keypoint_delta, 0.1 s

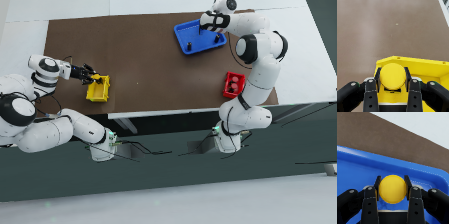R 243 1065 1030, -30 83 47, 84 1 54, 40. L -451 1040 558, 75 66 7, 11 -2 -99, 40. Camera 1138, 0 95 30, 100 0 0

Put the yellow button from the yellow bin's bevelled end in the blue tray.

R495499501534500522467499479 L502435493496502544504500464
